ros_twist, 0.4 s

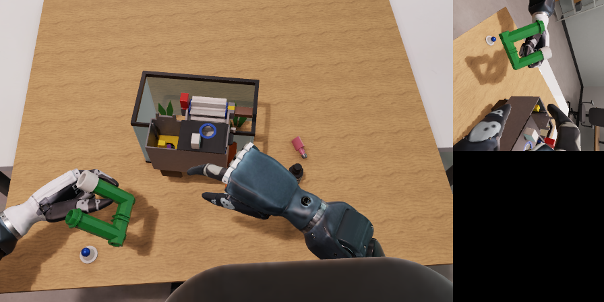R 355 64 294, 28 80 -53, 44 39 81, 42, tips 11 89 175, 12 146 182, -3 97 122, -22 100 124, -41 101 123. L 384 217 204, -18 -98 0, 98 -18 -8, 23, tips -10 97 174, -10 140 186, 4 98 123, 23 100 124, 41 103 123. Camera 109 34 886, 45 -2 -89, -5 -100 0

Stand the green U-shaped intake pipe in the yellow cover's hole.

right_twist: {linear: {x: 0.002, y: 0.000, z: -0.003}, angular: {x: -0.01, y: 0.03, z: -0.01}}
right_gripper: {position: 0.039}
right_thumb: {thumb_x: 0.000, thumb_y: 0.000, thumb_z: 0.000}
right_index: {index_x: 0.000, index_y: 0.000, index_z: 0.000}
right_middle: {middle_x: 0.000, middle_y: 0.000, middle_z: 0.000}
right_ring: {ring_x: 0.000, ring_y: 0.000, ring_z: 0.000}
right_little: {little_x: 0.000, little_y: 0.000, little_z: 0.000}
left_twist: {linear: {x: -0.027, y: -0.044, z: 0.032}, angular: {x: -0.56, y: 0.23, z: 0.34}}
left_gripper: {position: 0.000}
left_thumb: {thumb_x: 0.000, thumb_y: 0.000, thumb_z: 0.000}
left_index: {index_x: 0.000, index_y: 0.000, index_z: 0.000}
left_middle: {middle_x: 0.000, middle_y: 0.000, middle_z: 0.000}
left_ring: {ring_x: 0.000, ring_y: 0.000, ring_z: 0.000}
left_little: {little_x: 0.000, little_y: 0.000, little_z: 0.000}
